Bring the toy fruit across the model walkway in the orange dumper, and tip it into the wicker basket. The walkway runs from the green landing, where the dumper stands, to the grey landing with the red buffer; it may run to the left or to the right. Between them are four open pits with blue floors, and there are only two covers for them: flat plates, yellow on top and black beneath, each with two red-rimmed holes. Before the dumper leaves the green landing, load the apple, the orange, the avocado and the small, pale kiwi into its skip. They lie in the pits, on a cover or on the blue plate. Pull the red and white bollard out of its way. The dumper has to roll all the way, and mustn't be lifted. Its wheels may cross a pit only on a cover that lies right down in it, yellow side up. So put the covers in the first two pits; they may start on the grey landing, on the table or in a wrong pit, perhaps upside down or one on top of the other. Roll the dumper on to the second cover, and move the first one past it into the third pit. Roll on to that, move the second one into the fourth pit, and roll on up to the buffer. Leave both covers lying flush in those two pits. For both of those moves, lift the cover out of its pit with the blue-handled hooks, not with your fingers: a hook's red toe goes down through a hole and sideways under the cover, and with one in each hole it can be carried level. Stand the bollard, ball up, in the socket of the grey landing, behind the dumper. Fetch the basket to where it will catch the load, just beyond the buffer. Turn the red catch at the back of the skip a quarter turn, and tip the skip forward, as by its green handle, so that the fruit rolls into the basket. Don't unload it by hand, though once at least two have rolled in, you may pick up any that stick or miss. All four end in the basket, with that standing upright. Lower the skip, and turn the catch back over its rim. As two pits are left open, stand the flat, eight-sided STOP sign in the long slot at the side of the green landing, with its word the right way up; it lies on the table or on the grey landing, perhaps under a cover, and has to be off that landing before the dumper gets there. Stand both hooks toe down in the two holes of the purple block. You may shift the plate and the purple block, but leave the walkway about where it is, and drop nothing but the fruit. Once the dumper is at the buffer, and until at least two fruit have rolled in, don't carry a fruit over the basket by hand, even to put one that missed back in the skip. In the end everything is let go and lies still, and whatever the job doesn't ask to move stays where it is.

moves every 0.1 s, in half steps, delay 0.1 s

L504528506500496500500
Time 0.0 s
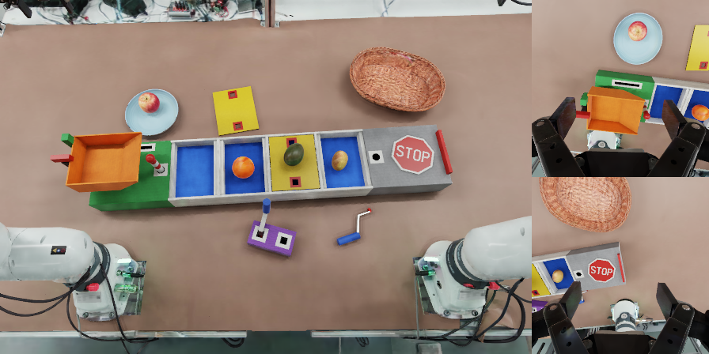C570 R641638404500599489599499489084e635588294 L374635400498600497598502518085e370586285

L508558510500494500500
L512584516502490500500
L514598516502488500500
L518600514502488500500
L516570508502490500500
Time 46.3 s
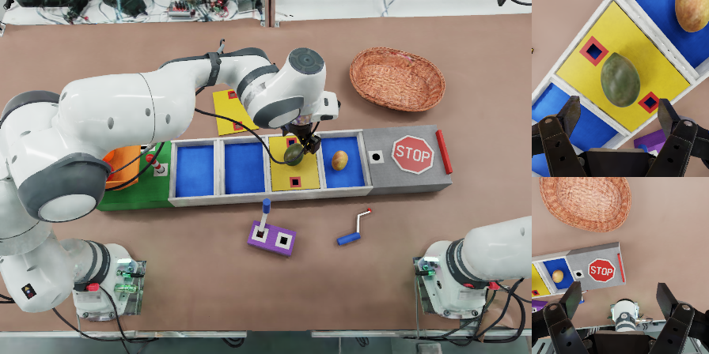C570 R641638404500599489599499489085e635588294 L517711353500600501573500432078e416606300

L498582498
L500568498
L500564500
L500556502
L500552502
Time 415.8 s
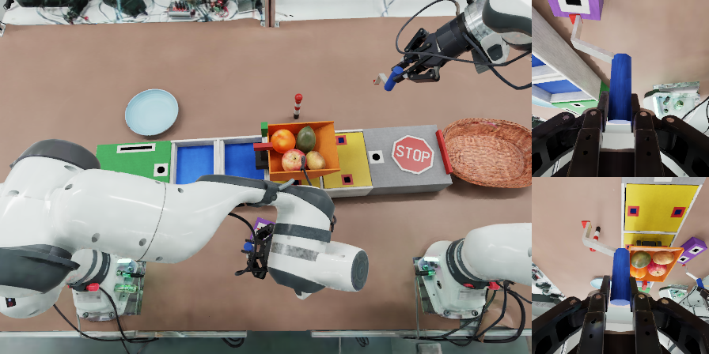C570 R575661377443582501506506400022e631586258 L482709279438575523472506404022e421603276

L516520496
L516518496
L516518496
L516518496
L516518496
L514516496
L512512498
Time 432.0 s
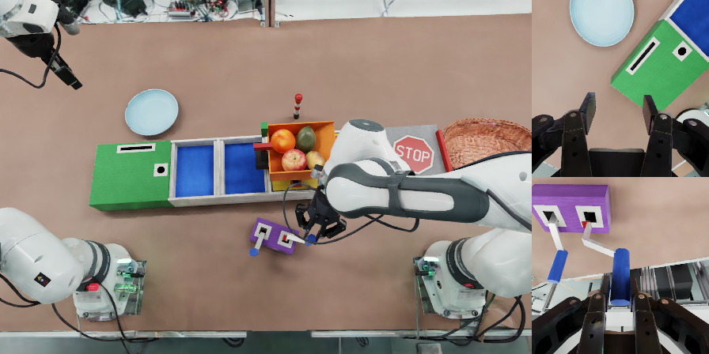C570 R525711283477582448594506467022e623586265 L374662376502600501567499426050e350588259

L494492514
L494492514
L496492514
L496492514
L496492514
L494492514
L494492514
L496492514
L498494512
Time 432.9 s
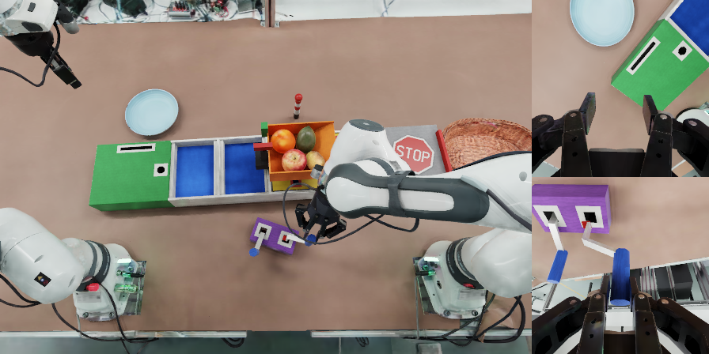C570 R525711283477582448594506466022e623586265 L373662377502600500567499425050e350588260

L498494510
L498494508
L498494508
L498494508
L498496506
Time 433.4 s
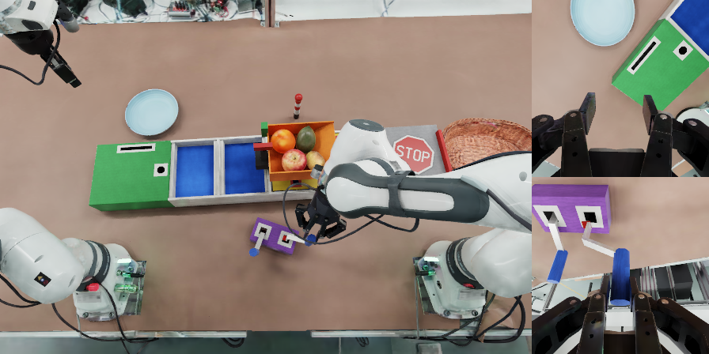C570 R525711283477582448594506466022e623586265 L373662377502600500566499425050e351588260

L498496506
L498496506
L498496506
L500496506
L500498506
L500498504
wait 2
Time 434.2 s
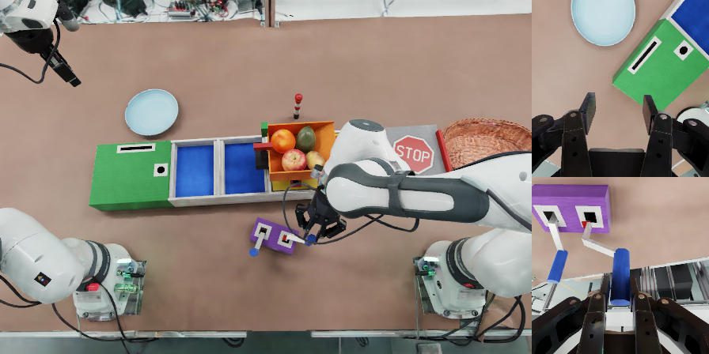C570 R525711283477582448594506466022e623586265 L373661378501600500566499425050e351587261

hold
hold
hold
hold
hold
hold
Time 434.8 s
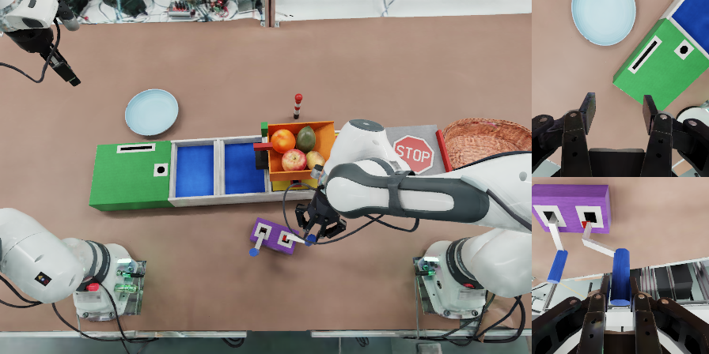C570 R525711283477582448594506466022e623586265 L373661378501600500566499425050e352587261

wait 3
R502510498
R504520498
R504530498
R502534496
R498538494
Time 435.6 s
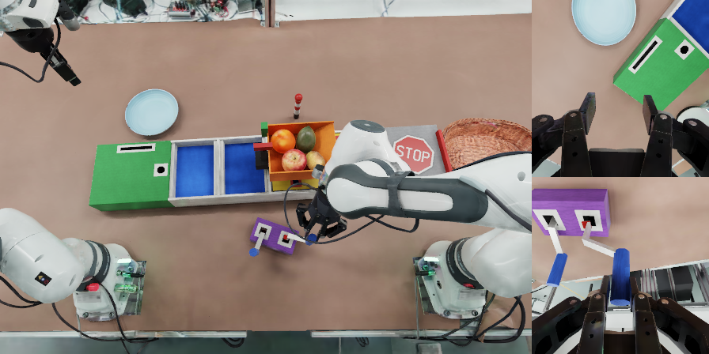C570 R526713284477583449594506466022e623586266 L373661378500600500566499425050e352587261

R496538492
R494536490498498502490
R496536490
R498536492500498504490
R500534490502498506490
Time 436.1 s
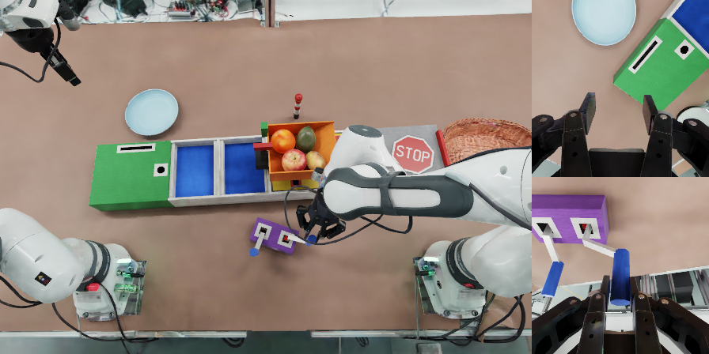C570 R526718284476583449594506466022e620586269 L373661378500600500566499425050e352587261

R500530490502498508490
R502528488502498508490
R502524488502498508490
R502524488502498508490
R502520488502498506490
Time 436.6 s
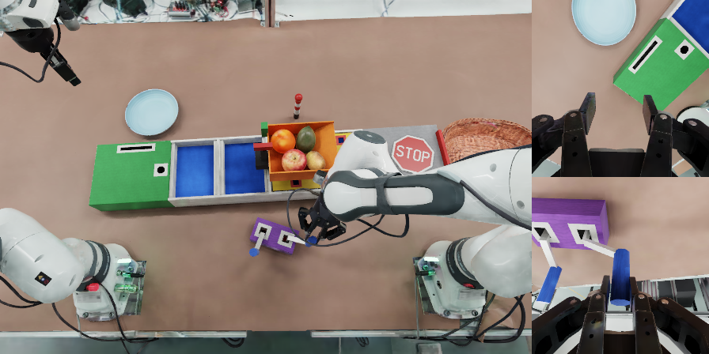C570 R527723284473582450594511467022e619586271 L373661378500600500566499425050e352587261

R500516488
R498512488
R496508490
R496508490
R496506490
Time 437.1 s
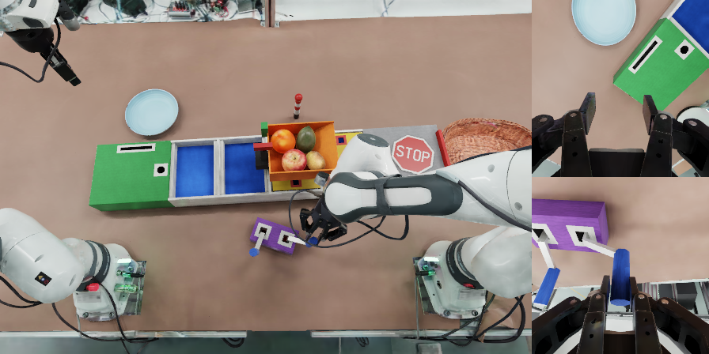C570 R527724284472582451594512467022e619587271 L373661378500600500566499425050e352587261

R496506490
R496506490
R496506490
R496506490
R496506490
R498506492
R498504496
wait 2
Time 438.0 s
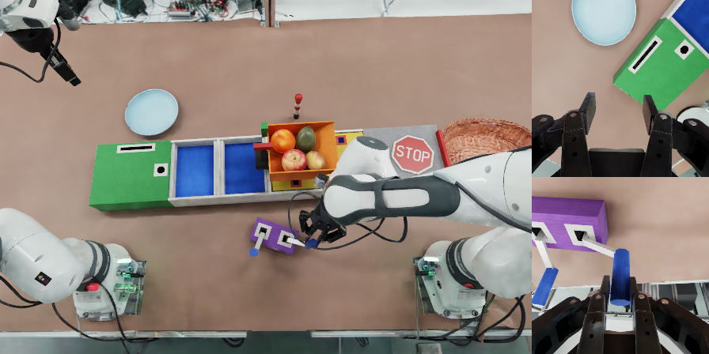C570 R527725283472582451594513468022e618587272 L373661378500600500566499425050e352587261

R500500498500500500528
R500498498500500500528
R500498498500500500528
R500500500500500500518
R500500500500500500506
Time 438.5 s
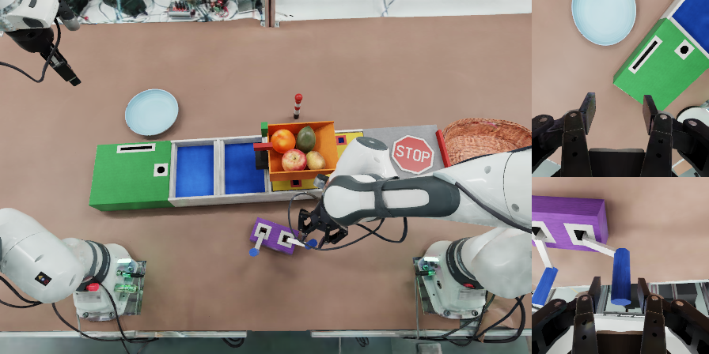C570 R527725282472582451594513468050e619587272 L373661378500600500566499425050e352587261

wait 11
R508478514
R513458526
R523436539
R529414551
R547410559502498498478
